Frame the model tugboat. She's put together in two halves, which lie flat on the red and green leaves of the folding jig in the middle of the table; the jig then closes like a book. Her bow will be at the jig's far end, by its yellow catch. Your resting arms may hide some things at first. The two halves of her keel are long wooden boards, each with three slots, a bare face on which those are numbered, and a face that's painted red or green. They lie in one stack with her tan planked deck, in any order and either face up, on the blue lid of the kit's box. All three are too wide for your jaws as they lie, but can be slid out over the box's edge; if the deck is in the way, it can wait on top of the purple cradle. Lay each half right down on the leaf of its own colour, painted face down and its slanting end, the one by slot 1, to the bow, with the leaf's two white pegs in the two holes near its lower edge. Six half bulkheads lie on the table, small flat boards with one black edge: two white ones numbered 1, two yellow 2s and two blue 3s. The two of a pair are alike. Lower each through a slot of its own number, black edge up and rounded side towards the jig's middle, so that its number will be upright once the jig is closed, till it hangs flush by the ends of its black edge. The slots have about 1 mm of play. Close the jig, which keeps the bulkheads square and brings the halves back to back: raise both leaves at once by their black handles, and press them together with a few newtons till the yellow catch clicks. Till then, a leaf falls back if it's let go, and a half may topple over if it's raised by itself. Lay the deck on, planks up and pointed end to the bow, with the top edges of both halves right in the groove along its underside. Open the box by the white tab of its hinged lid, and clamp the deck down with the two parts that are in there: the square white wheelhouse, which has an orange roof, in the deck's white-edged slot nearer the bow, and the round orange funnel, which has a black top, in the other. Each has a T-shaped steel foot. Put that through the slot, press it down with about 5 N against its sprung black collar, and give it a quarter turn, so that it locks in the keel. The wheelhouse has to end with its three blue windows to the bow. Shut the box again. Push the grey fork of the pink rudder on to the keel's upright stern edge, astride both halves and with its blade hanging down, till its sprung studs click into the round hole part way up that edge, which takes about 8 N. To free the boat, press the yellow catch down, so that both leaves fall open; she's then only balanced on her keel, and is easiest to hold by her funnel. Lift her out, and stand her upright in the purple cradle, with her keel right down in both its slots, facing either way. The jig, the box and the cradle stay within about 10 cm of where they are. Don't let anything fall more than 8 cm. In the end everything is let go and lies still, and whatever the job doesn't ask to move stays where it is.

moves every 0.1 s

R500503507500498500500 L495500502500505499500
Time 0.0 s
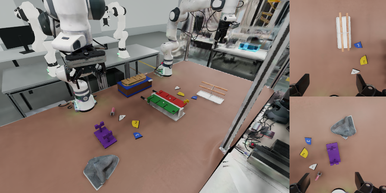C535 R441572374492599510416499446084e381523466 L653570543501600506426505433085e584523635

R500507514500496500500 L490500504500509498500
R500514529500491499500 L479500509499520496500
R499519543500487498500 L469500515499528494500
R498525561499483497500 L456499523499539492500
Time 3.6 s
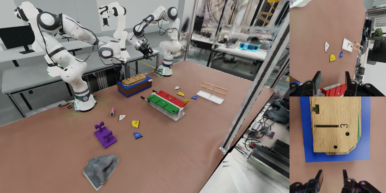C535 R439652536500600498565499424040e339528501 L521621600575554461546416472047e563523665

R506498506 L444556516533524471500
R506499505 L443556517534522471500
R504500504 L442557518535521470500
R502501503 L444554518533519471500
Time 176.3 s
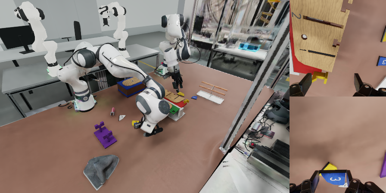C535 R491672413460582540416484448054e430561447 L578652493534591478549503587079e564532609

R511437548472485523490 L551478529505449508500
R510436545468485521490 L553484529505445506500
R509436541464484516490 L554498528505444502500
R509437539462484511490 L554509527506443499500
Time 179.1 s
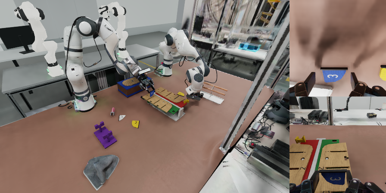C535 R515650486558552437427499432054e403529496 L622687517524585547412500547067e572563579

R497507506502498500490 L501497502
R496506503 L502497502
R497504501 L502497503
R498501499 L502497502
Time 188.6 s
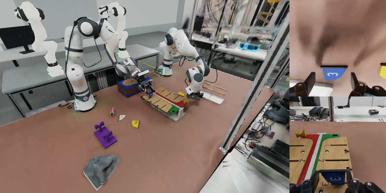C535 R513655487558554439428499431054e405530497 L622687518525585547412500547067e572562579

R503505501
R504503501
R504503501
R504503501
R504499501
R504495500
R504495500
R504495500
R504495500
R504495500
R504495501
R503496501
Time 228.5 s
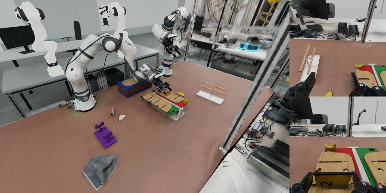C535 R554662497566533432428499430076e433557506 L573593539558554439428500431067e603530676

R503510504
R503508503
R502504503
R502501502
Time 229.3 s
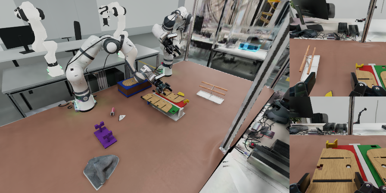C535 R555665498565533432428499430084e435559507 L573593539558554439428500431067e603530676

hold
hold
hold
hold
hold
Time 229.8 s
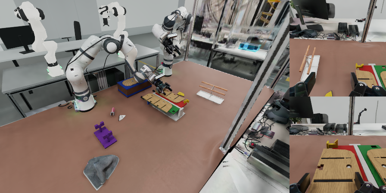C535 R555665499566533432428499430084e435559507 L573593539558554439428500431067e603530676

hold
hold
hold
hold
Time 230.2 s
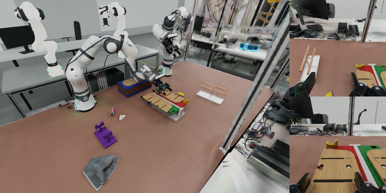C535 R555665498566533432428499430084e435559507 L573593539558554439428500431067e603530676

hold
hold
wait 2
R500492500 L501505499500497501519
R500484500 L503511499501493501519
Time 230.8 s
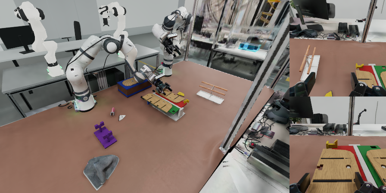C535 R555664498565533432428498430084e434559507 L574593540559554440428500430073e603530675

R496472495502500501500 L506525498502485503518
R491461491503500502500 L507537496504479505506
R478460479506500505500 L508556493506469507500
R465464468509499508500 L510567489508462509500
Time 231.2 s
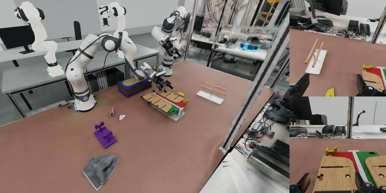C535 R555656496564535431427498431084e431554505 L577602542566557451443496418086e597527669

R448470452514499512500 L511573484508456509500
R436473441516498515500 L512577481508453509500
R427472434518498516500 L513579479507451510500
R421471433518498516500 L514579479506451510500
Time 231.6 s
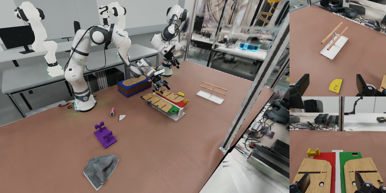C535 R544650480558552438427498431084e420539494 L581622541573567485483497402086e580521647

R418470436518499516500 L515579479503451510500
R417471439518499516500 L514579479501452511500
R419472443518498516500 L514581478498452512500
R422473444518498515500 L514582478497452512500
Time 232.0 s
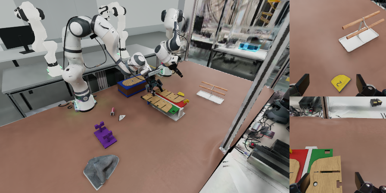C535 R525642459546572449427498432084e402527483 L586642539564574519529499404086e565525625

R427476449516498513500 L515582478495452511500
R433478455514498511500 L515582477494453510500e485544422
R442482466512498509500 L514578478494456508500e492544430
R450485474510498508500 L512575479494460508500
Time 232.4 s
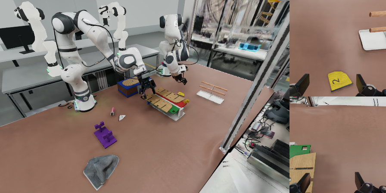C535 R509636443536584460427498431084e387522479 L591662537545580539568499426086e560534608

R461489484508498505500 L507568481494468507500
R469492490506498503500 L504563483495475506500
R477495496503498502500 L500559486496483504500
R482497501 L498556488497488504500
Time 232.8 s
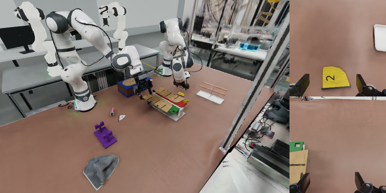C535 R503634438532588465428499431084e381521478 L593675535533583544582499442086e560541598

R486498503 L497550489498492503500e490531471
R487498504 L497545490498493503500e489529474
R488498504 L499535490499495503500
R488497503 L502526490499496502500
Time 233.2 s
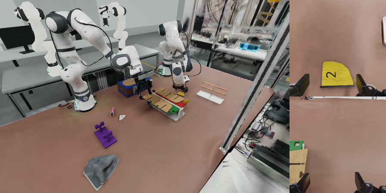C535 R502635439532588466428499430084e380521478 L592683535531584546583499445086e558546593

R489497503 L503520490498496502500
R491496502 L503517491498496502500
R495497501 L502516492498496503500
R498498501 L502517493498497503500
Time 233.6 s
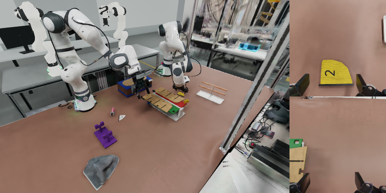C535 R499634439533588466429499430084e377521478 L592684534530584545584499446086e558547592

L502516494499498502500
R503502500 L502513496
R503502499 L501508497
R503502499 L499503498
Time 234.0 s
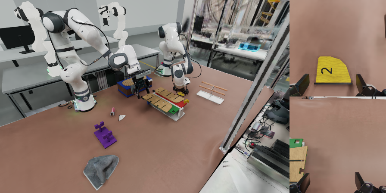C535 R499633440533588466429499430084e376521479 L593688533528585545585500447086e557550590

R503502499
R503502499 L499497501
R503502499 L499496502
R503502499 L499497503
R503502499 L499497503
R503502499 L499497503
R503502499 L499497503
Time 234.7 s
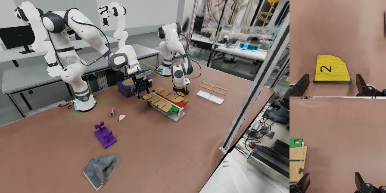C535 R499634440533588466429499430084e377521479 L593689532528585545585499447086e557550590

R503501499 L499497503
R503500499 L499497503
R504499499 L499498504
R503499499 L499498504
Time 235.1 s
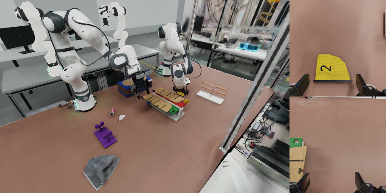C535 R500634439532588466429499430084e377521478 L593688532528585545585499447086e557550590

R502499500 L500499504
L500500503
L500500502
hold
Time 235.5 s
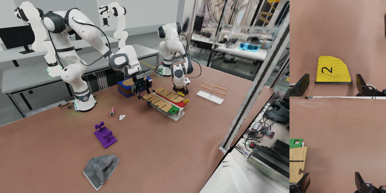C535 R500634439533588466429499430084e378521478 L593688533528585545585500447086e557550590

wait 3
L500504500
L500509499500499500500
L500513499
L500516499
L500515498
L500515496e493512492
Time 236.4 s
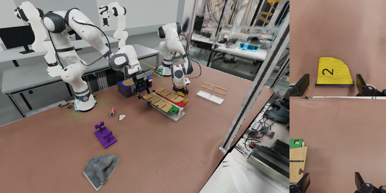C535 R500634439533588466429499430084e378521478 L593689534527584546585501448086e557550590

L500513495e493511493
L501512494
L503510493
L504510493
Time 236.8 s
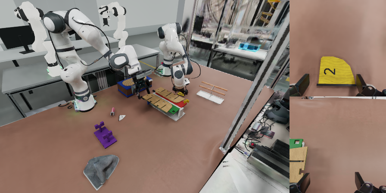C535 R500634439533588466429499430084e378521478 L592690534527585546586501449086e556551589

L504509493
L503507494
L501504495
L500501495
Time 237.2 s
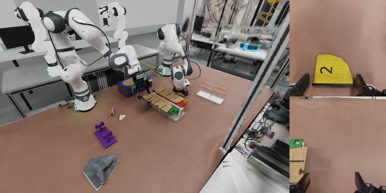C535 R500634439533588466429499430084e378521478 L593692533528585545586500448086e555552588

L499499497
L500498499
L500498501
L500498502
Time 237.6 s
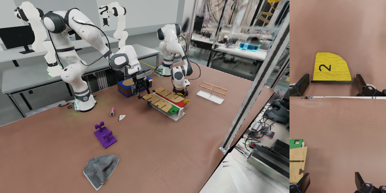C535 R500634439533588466429499430084e378521478 L593692532528585545585499448086e555553588

L500499502
L499499502
L499499502
L499499502
L499499502
L499499502
L499499502
L499499502
L499499502
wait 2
L499499501500500500481
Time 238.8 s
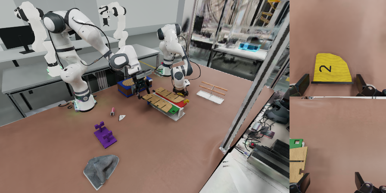C535 R500634439533588466429499430084e378521478 L593692532528585545586500448085e555553588

L499499501500500500481
L499499500500500500481
L499503502500500500489
L499503502500500500489
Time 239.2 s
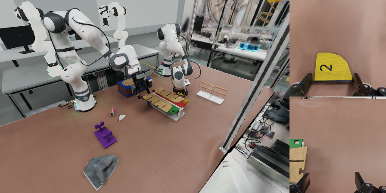C535 R500634439533588466429499430084e378521478 L593692532528585545585500448077e555552588

L500502502500500500489
hold
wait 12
R493499494 L501493499
R487499488 L501485499
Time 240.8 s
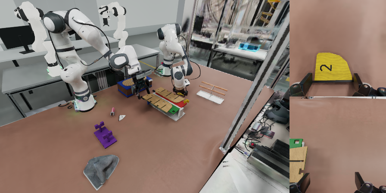C535 R500634439532588466429499430084e377521478 L592692533528585546585500448077e555552589

R472499476 L499473497501504501490
R459498464 L497462496502507502490
R452497459 L492450493507518504490
R450495459 L489441491511528506490
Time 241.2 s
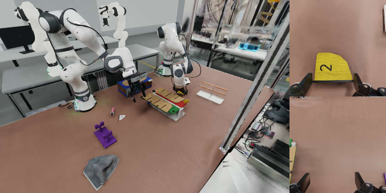C535 R491635430532589466427500431084e372521478 L591686531527585544581505441077e556549591

R459495469 L485433487514539507490
R468495477 L481429482516545508490
R481495487 L480427480518548508490
R490496492 L481427479519549507490
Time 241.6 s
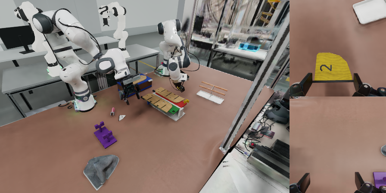C535 R482634425532589467427500431084e365521478 L584669526536583542547522415077e556543597

R495497495 L483429478520550506490
R496497494 L484430477520550505490
R496497494 L483432476522550505490
R497497494 L483432476522550504490
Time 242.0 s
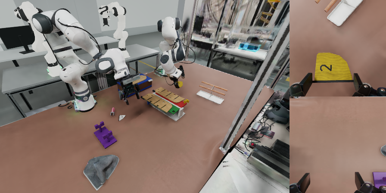C535 R482634424532589466428500431084e364521478 L576652520548581535497542409077e555540601

R497497494 L483433475523551503490
R497498496 L483434474524551501490
R498498498 L482436474525551500490
L482438474526551499490
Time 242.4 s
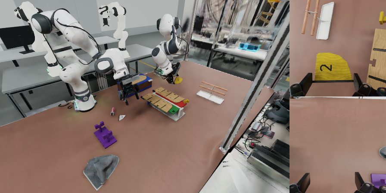C535 R481634423533588466429499430084e364521478 L569637513558577525450558436077e553538604

L481443473527552497490
L481446472528552496490
L479455472529553494490
L478462471530554492490
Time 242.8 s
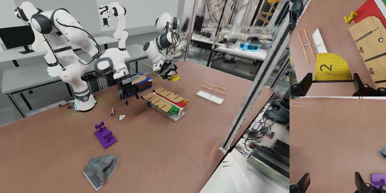C535 R481633423533588466429499430084e363521478 L560626505567573510427568489077e551538605

L478473471531554490490
L477482469531555489490
L476492466530555487490
L476500464530554485490
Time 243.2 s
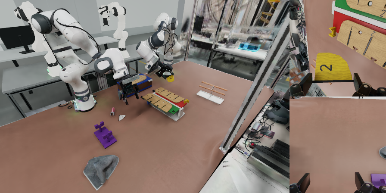C535 R481633423533588466429499430084e363521478 L552624497572568492444565550077e549538605

L476508465529553483490
L476512466529553481490
L476515466528552479490
L476516467527552477490
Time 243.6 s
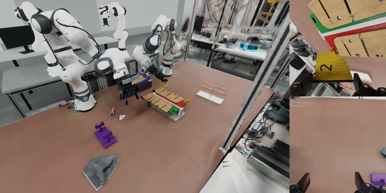C535 R481633423533588466429499430084e363521478 L543630489572563472492548587077e547540604

L475518467526550475490
L475520467525549474490
L476520469522546474490e499510488
L478519470519542475490e501510487
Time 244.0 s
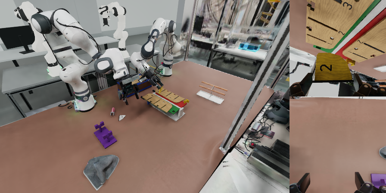C535 R481633423533588466429499430084e363521478 L534640481567558453545519587077e545543602

L482517474515535479490
L487515476512528483490
L494515480507519488490
L498516483503512491490
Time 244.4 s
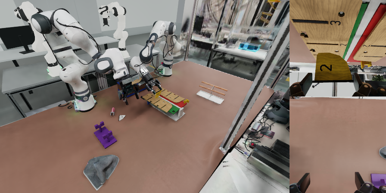C535 R481633423533588466429499430084e363521478 L530648478560556444568500573077e545546599

L501515486500507494490
L501513487499504495490
L502505487498503496490
L502496486497502497490
